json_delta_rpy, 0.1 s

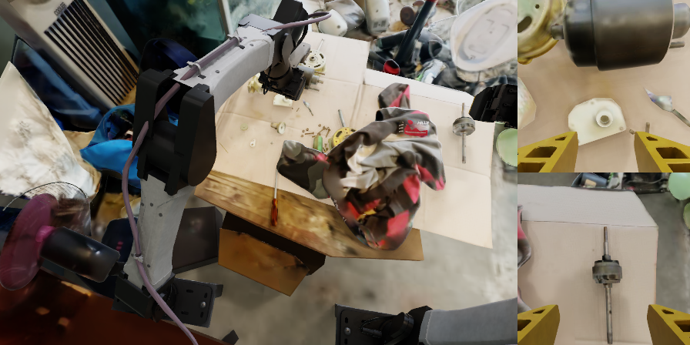R 438 -392 146, 56 -8 -82, -13 -99 1, 58. L 523 33 59, 33 -12 -94, -34 -94 0, 36. Camera 69 -10 618, 36 13 -92, 15 -99 -8

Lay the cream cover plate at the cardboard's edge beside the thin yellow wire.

{"right": {"grip": 0.62}, "left": {"position": {"x": 1.6, "y": 0.0, "z": -5.0}, "rotation": {"roll": -0.1, "pitch": -0.2, "yaw": 0.0}, "grip": 0.38}}
